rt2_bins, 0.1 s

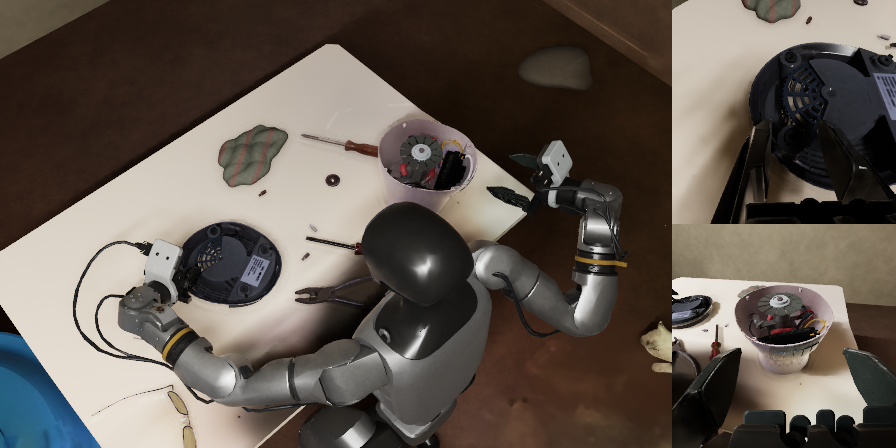R 98 -314 180, 93 24 -29, 24 -97 -4, 82. L 384 180 52, 38 -75 -55, -89 -46 1, 34. Camera -257 392 1210, 39 -35 -85, -66 -75 0

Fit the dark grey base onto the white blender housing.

0 128 128 128 128 128 128 0 128 128 126 128 128 128 149
